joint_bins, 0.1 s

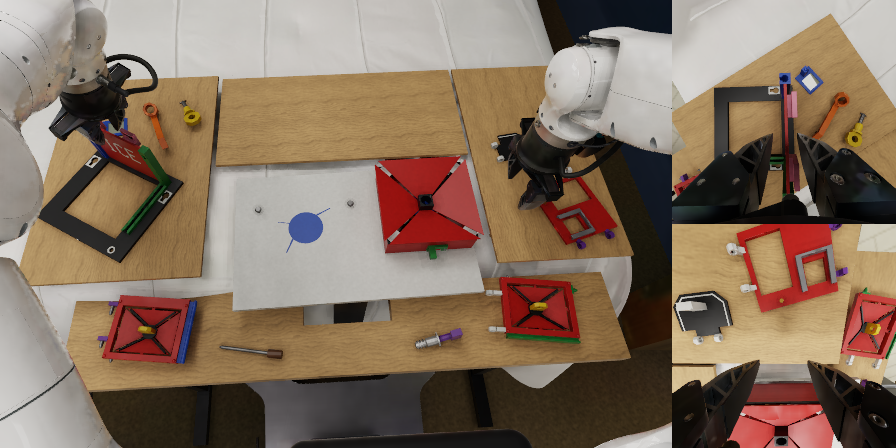R joints 44 -61 -77 -84 -122 -7 -56, 455 -290 109, 0 -1 -100, -100 -3 0, 58. L joints -34 -70 85 -56 135 27 56, 556 395 166, 12 22 -97, 87 -50 0, 29. Camera 89 34 735, 44 -2 -90, -4 -100 0

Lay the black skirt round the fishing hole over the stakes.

128 128 128 128 128 128 128 179 130 128 128 128 129 128 126 86
